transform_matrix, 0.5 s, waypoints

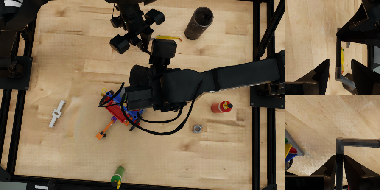R -94 9 95, 45 31 -84, -70 70 -12, 10. L -30 44 151, -64 -20 -74, -77 8 64, 26. Camera 148 21 756, -12 -1 -99, -7 100 0
right matrix: -0.551 -0.705 0.447 -0.094 -0.643 0.700 0.311 0.009 -0.532 -0.116 -0.839 0.095; gripper: 0.010
left matrix: 0.069 -0.766 -0.639 -0.030 -0.975 0.083 -0.204 0.044 0.209 0.637 -0.742 0.151; gripper: 0.026

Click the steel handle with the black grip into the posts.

right matrix: -0.532 -0.709 0.464 -0.084 -0.653 0.692 0.308 0.010 -0.539 -0.139 -0.831 0.105; gripper: 0.000
left matrix: 0.070 -0.766 -0.639 -0.037 -0.976 0.079 -0.203 0.041 0.206 0.637 -0.742 0.142; gripper: 0.025
